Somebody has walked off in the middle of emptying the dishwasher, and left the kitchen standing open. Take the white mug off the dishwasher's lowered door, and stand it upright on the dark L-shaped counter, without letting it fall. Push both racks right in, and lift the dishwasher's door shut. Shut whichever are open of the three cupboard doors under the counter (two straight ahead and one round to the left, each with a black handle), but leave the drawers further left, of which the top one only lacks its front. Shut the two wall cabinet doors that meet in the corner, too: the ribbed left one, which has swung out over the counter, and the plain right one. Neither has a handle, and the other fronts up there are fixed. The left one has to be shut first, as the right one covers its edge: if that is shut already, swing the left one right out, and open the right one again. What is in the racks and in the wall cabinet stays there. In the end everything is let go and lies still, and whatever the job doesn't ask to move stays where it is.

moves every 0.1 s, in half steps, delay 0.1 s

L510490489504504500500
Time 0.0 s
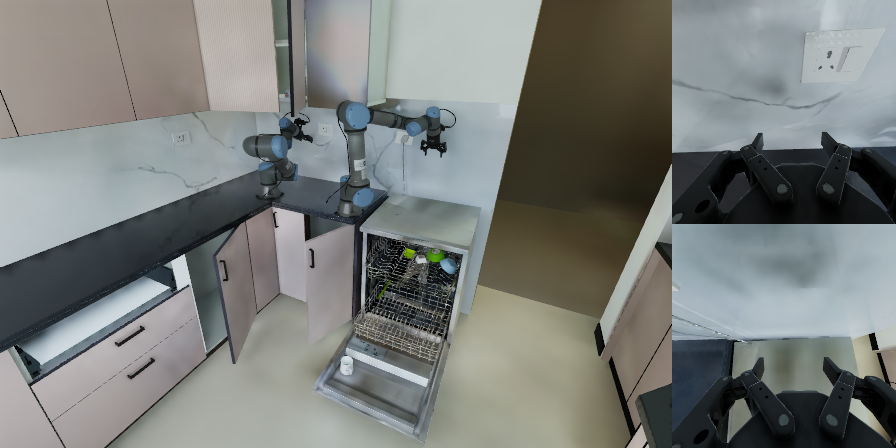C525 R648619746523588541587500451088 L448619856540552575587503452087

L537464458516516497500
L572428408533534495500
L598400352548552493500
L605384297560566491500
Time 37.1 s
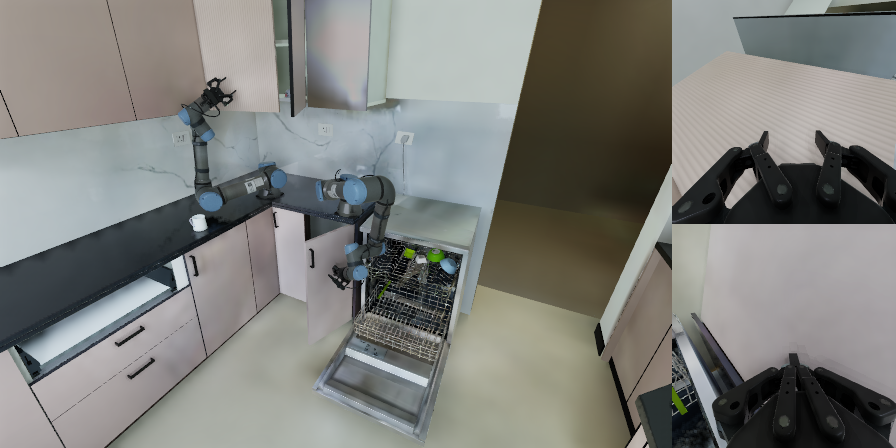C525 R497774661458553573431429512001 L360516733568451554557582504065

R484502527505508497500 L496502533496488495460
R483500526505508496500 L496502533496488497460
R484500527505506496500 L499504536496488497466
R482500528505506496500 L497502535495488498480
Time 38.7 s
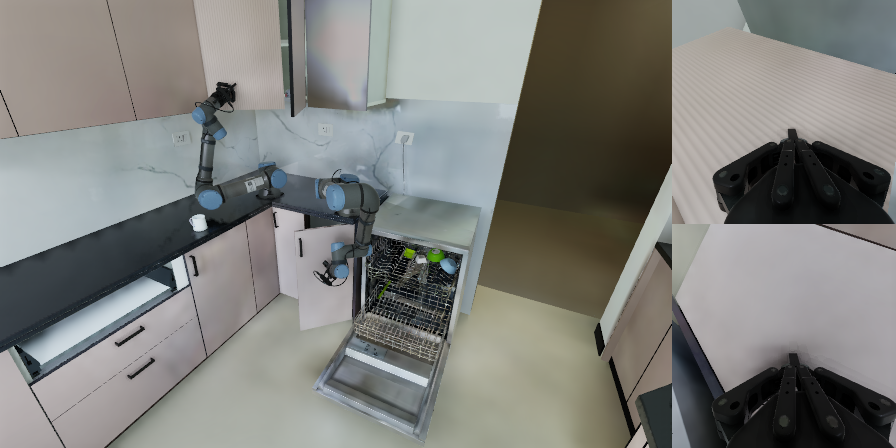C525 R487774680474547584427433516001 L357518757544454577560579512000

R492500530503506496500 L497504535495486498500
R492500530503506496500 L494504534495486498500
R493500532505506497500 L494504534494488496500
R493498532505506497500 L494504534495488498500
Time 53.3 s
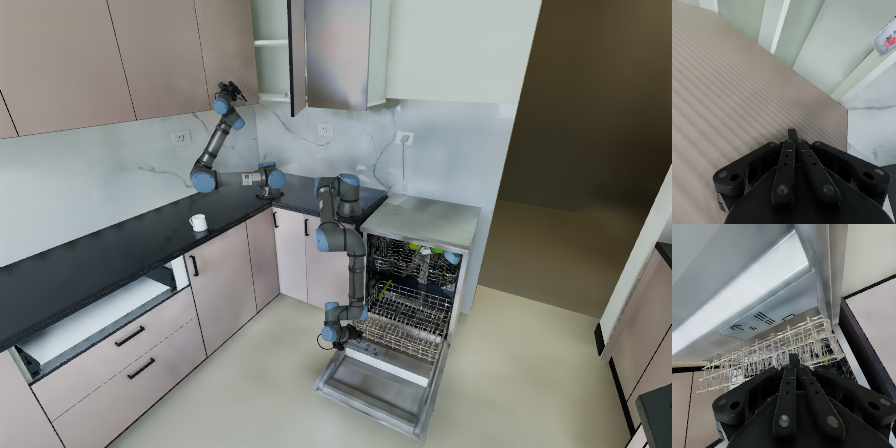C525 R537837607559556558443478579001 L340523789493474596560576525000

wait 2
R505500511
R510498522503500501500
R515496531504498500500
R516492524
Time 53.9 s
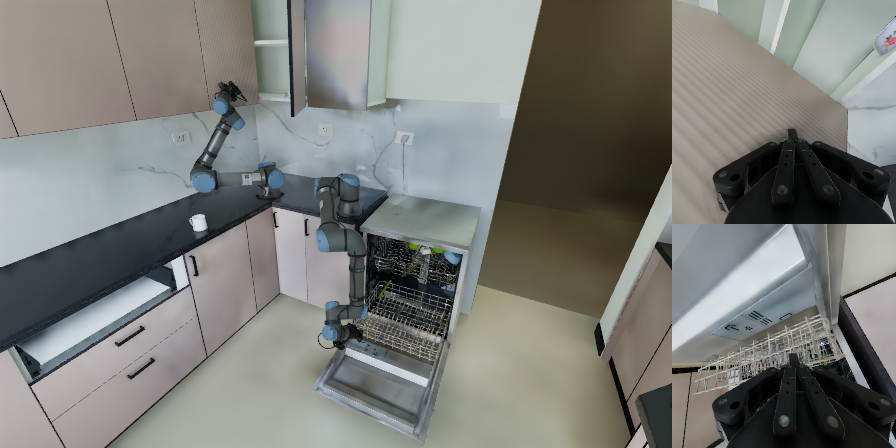C525 R538838610559555559442477578001 L340523789493474596560576525000

R516492524504498498500
R517492525
R517492525504500498500
R516492528504500500500
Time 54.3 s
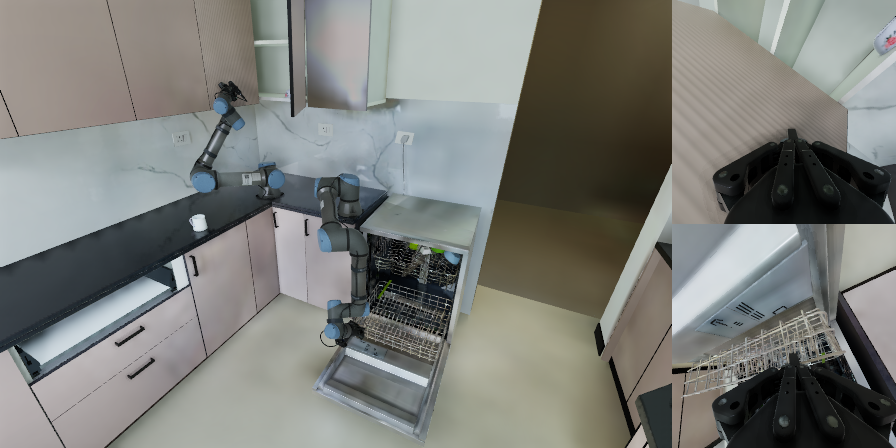C525 R541837615558554561441476577001 L340523789493474596560576525000

R517492525506498499500
R517494527
R517496527
R515496531504500498500
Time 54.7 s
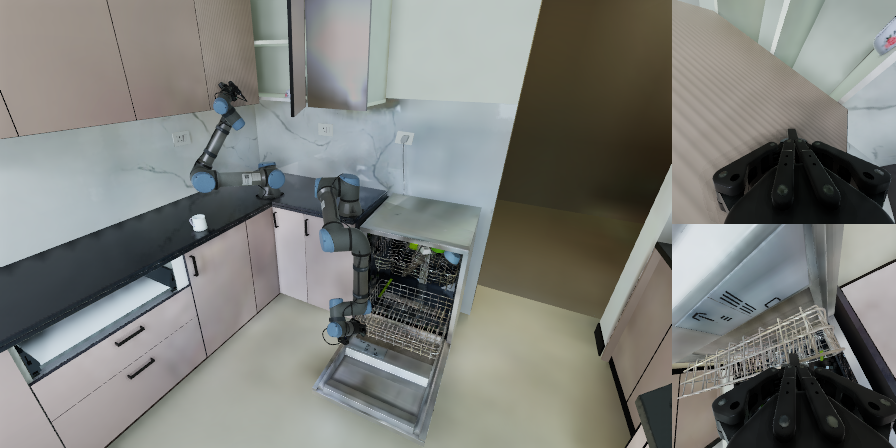C525 R544836621558552563441474576001 L340523789493474596560576525000

R516496528
R516496528505498497500
R516498534
R515498531504498498500
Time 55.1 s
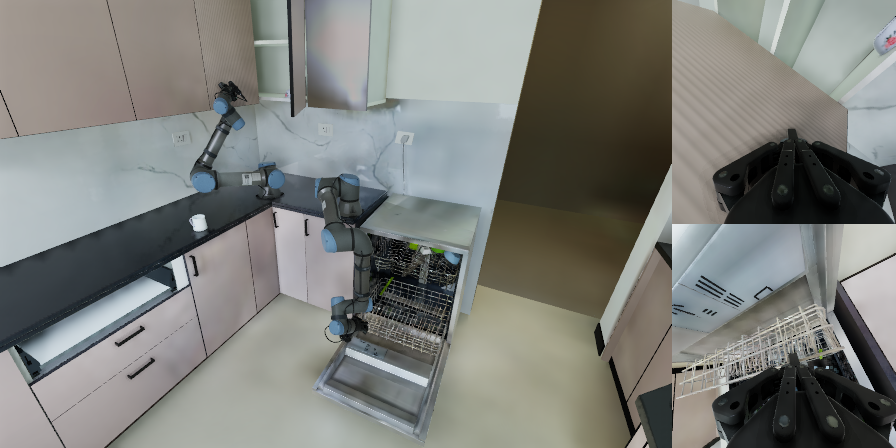C525 R546836625558550564440473575001 L340523789493474596560576525000

R515498532504498500500
R515498531
R516498534506500499500
R515498535
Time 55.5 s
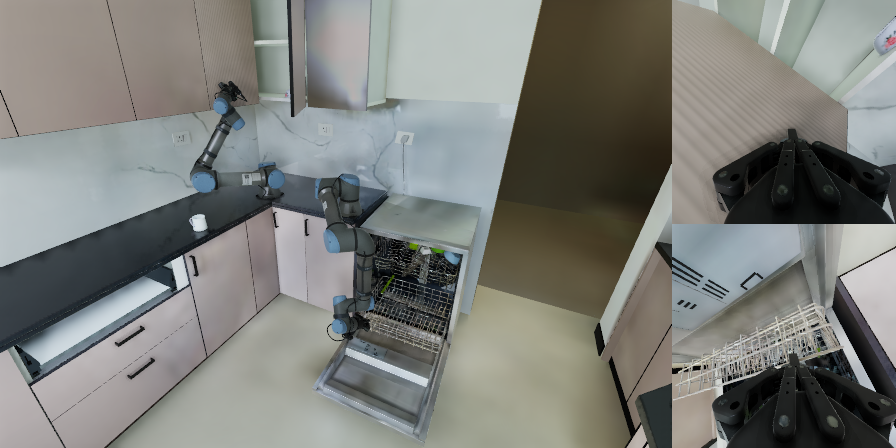C525 R549836630557549566439472574001 L340523789493474596560576525000

R514500533505500497500
R514498533
R515500532504498498500
R515498532504498500500
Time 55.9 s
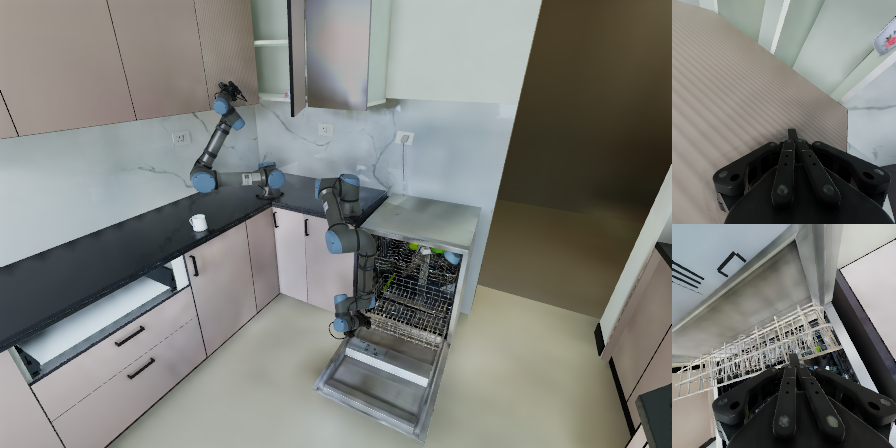C525 R551835635558546567438471573001 L340523789493474596560576525000

R515498531
R514498533504498500500
R515498535
R514498533505498497500
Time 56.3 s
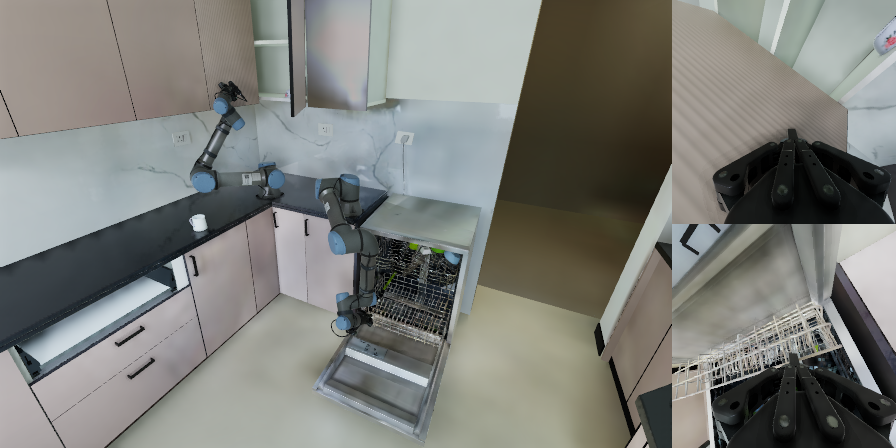C525 R554835641557545569437470571001 L340523789493474596560576525000

R514498533
R514500533506498499500
R514500533
R514498533
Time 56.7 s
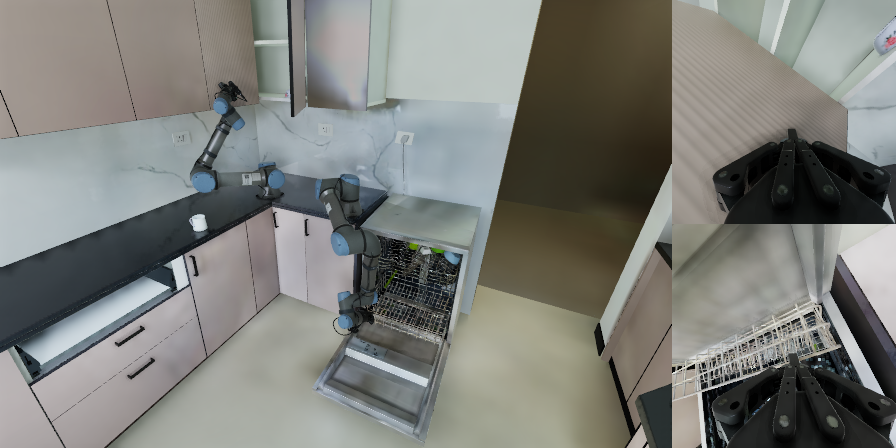C525 R556835646556543571436468570001 L340523789493474596560576525000

R514498533504500498500
R514498533
R514500533505498497500
R514498533
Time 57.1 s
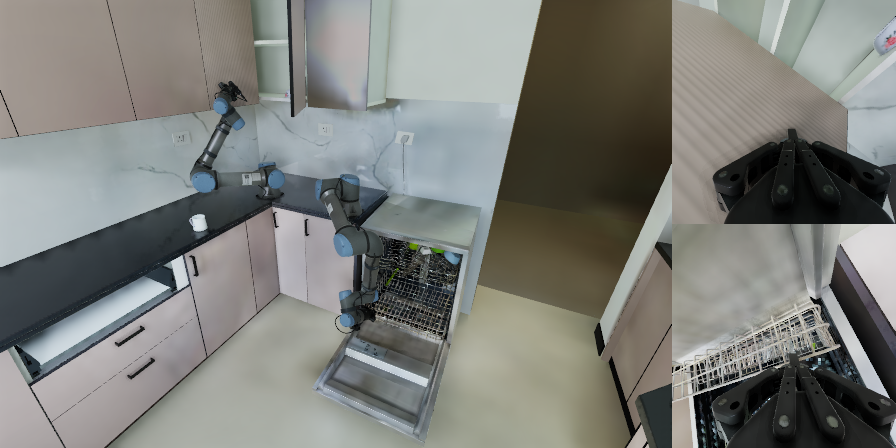C525 R559835652556541572436468569001 L340523789493474596560576525000

R514500533504498500500
R513498532504500500500
R514500533
R512498534504500498500
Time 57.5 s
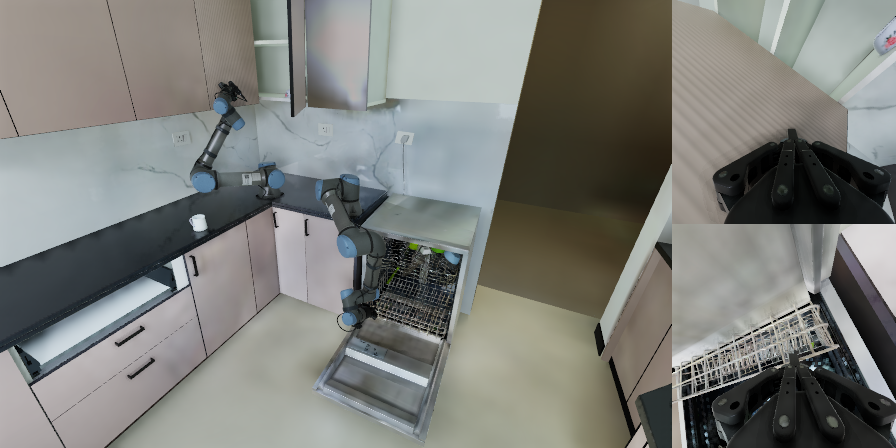C525 R561835657556540573435466568001 L340523789493474596560576525000

R512500534504498498500
R511498532
R513500532504498500500
R511498528
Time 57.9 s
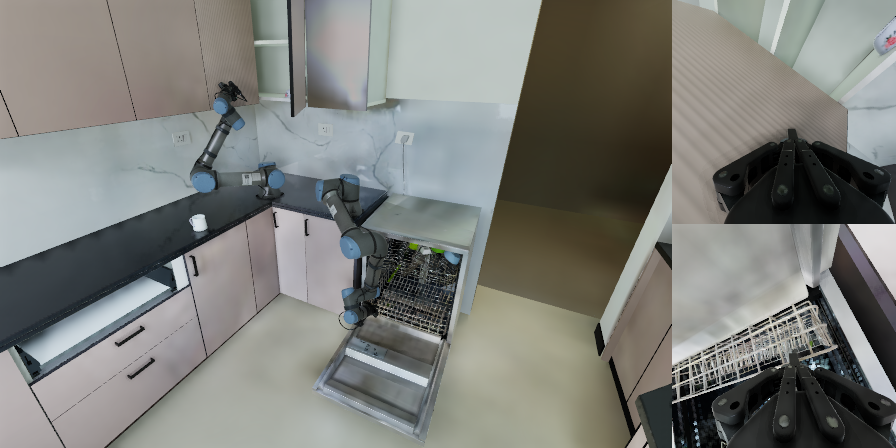C525 R564835662555538574434466567001 L340523789493474596560576525000

R509500523504500500500
R507498519
R508500521504500498500
R507498519
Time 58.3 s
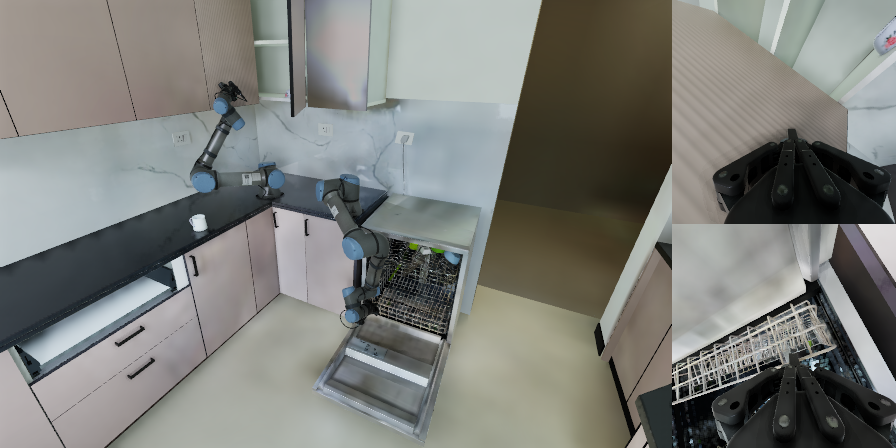C525 R565835667555536575434465566001 L340523789493474596560576525000

R507500519
R507498514502498499500
R505500515
R504498513
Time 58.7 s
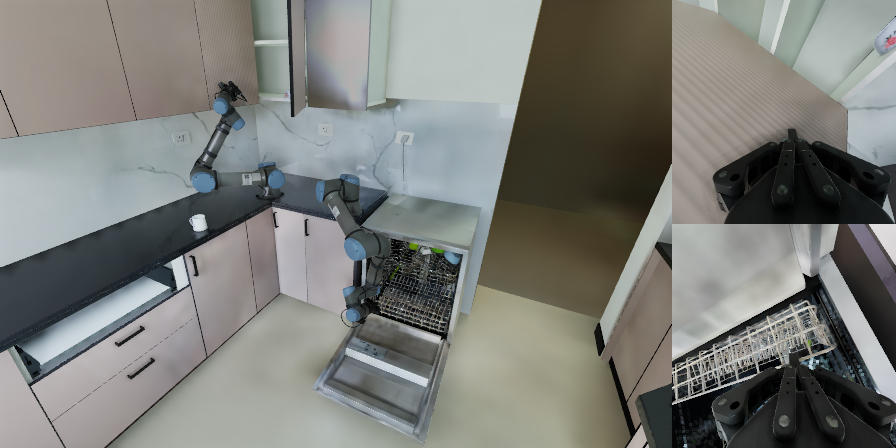C525 R567835670555535576433465565001 L340523789493474596560576525000

R503500512
R505498511
R502500510
R502498510503500501500
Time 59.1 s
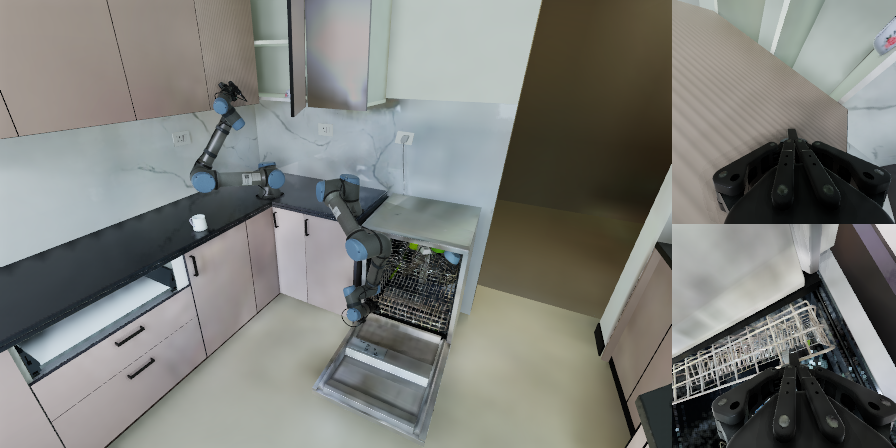C525 R567835671555535576432465565001 L340523789493474596560576525000

R502500508
R502498508
R502500508
R503498507
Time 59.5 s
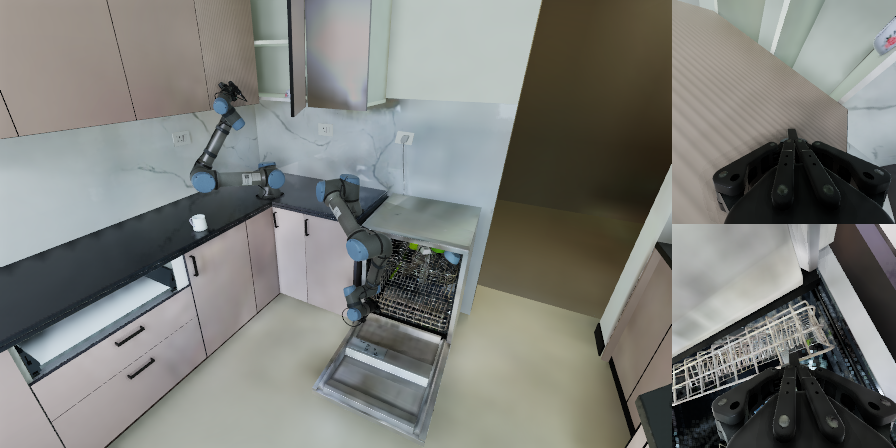C525 R568835672555535576433464564001 L340523789493474596560576525000

R503500507502500499500
R501498506
R501500506
R503498505
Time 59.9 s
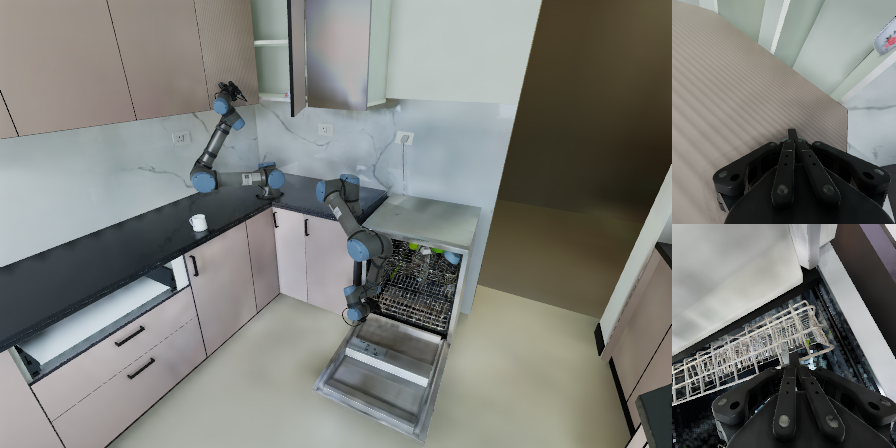C525 R568835673555534577432464564001 L340523789493474596560576525000

R503500505
R501498506
R501500506
R502498508
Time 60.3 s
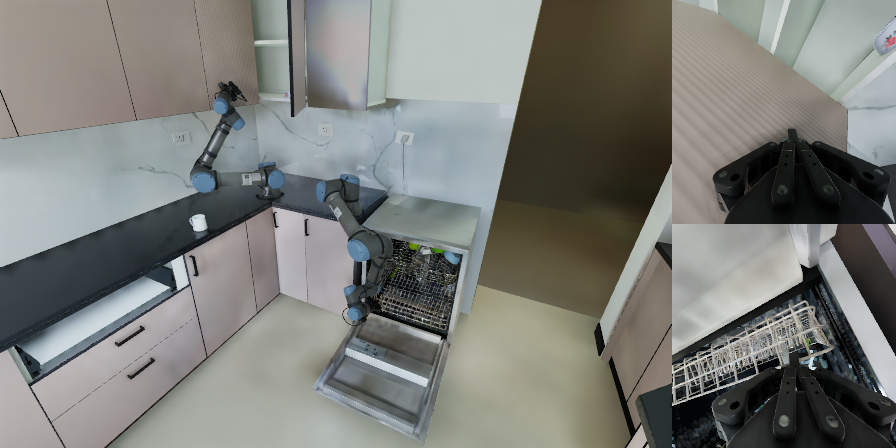C525 R568835674555534577432464564001 L340523789493474596560576525000

R503500507502500499500
R503498505
hold
R498498505
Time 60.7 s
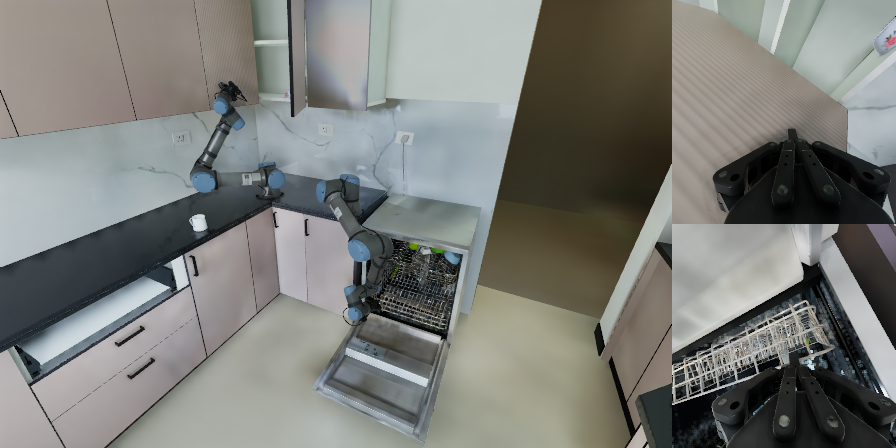C525 R569835674555533577432464564001 L340523789493474596560576525000

R500500500
R500500500
R497500499
hold
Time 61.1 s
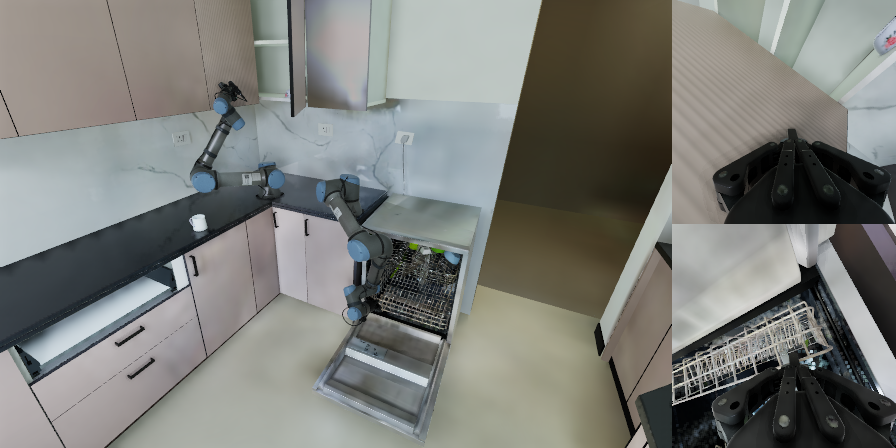C525 R568835674555533577432464564001 L340523789493474596560576525000

hold
hold
hold
R492504493499502503500
R470518479499508507500
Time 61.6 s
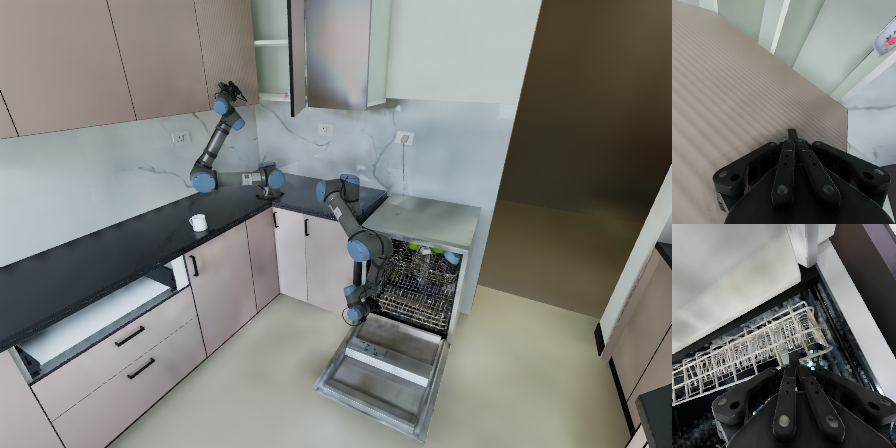C525 R568835674555533577432464564001 L340523789493474596560576525000

R437538461498516514500
R403558449497524521500
R371570453498530528500
R350576459502536532500
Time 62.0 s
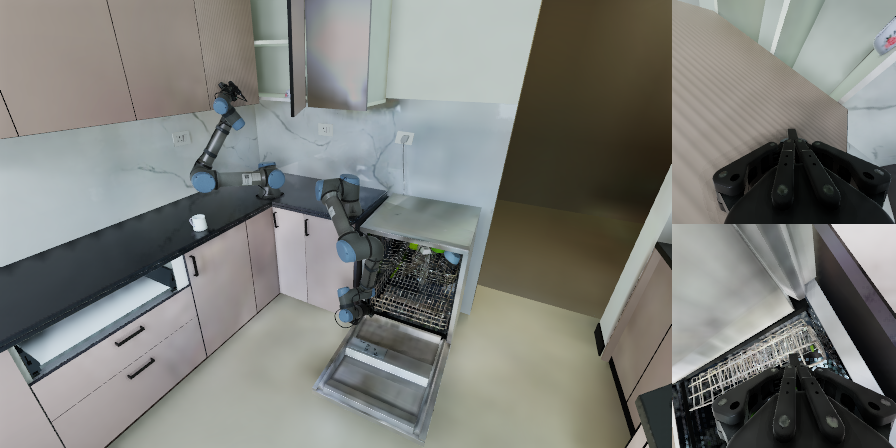C525 R556842667559540570443459571001 L340523789493474596560576525000

R338578475505538533500
R335574492507538534500
R343568510508534531500
R364556522508532527500
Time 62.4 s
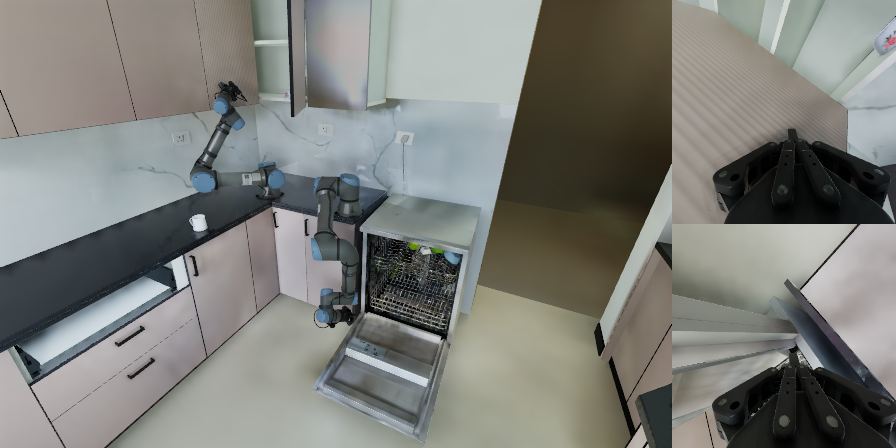C525 R523857663565552556474447581001 L340523789493474596560576525000

R396544528508524521500
R435526522506516513500
R472512511503506505500
R494504505
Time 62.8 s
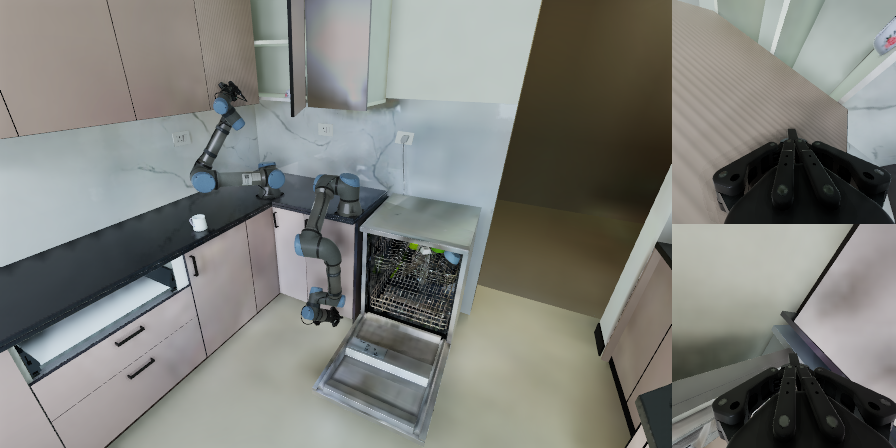C525 R509863666566557550489442581001 L340523789493474596560576525000

hold
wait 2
R499508494498502501500
R496528469492504502500
R491554434484508503500
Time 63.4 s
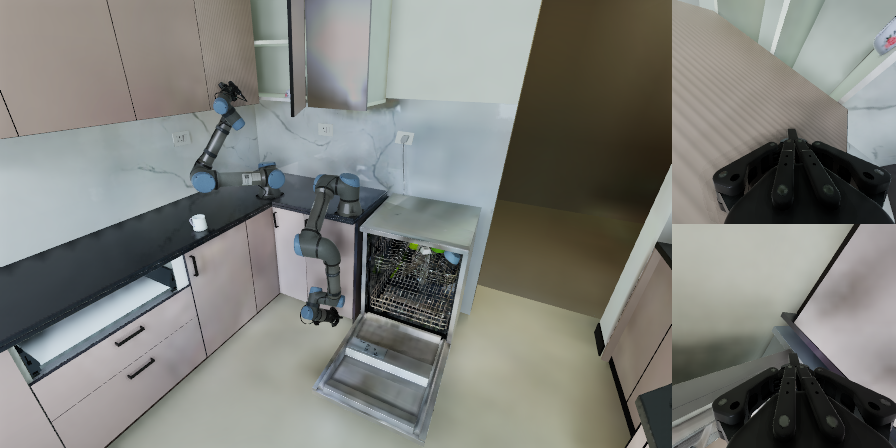C525 R509865665566558548490443582001 L340523789493474596560576525000

R488578400475510503500
R484588377469514504500
R481590363464514504500
R478580356460516504500
